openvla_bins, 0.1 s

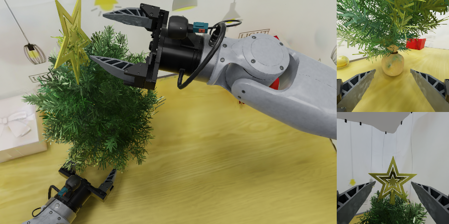R -101 -118 485, -98 -21 -8, 15 -89 44, 81. L -174 127 834, 49 -68 54, 87 45 -23, 82. Camera 843, 0 -45 -89

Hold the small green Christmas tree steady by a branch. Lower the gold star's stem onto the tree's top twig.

129 128 127 128 128 128 255 125 132 125 128 128 128 255
